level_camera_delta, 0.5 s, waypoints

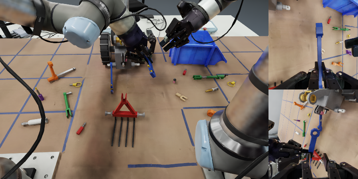R 125 308 564, -74 64 -21, 56 76 34, 33. L 63 346 517, 54 83 13, 84 -54 2, 9. Camera 562, 1 70 71, 100 -1 0

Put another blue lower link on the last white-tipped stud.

R565543506591455478499 L499620574515492547491
